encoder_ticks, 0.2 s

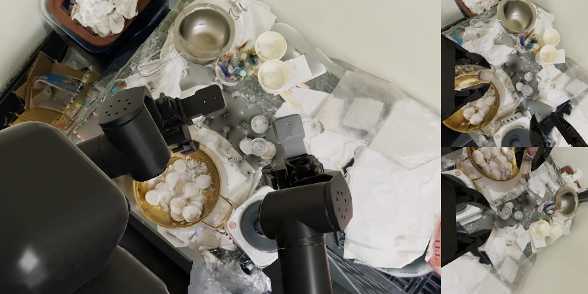R joints -20 -32 46 -105 -4 69 33, 396 -128 97, 20 29 -93, 84 -55 0, 56. L joints 1 1 -34 -109 -47 89 -43, 322 68 90, 22 -15 -96, -55 -84 0, 39. Camera 133 -174 1351, 16 14 -98, 64 -77 0
1819,1685,2566,852,2005,2831,2418,56,2064,2055,1661,803,1513,3062,1555,39

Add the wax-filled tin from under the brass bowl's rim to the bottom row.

1819,1687,2565,852,2004,2833,2418,57,2063,2055,1662,803,1516,3063,1557,33
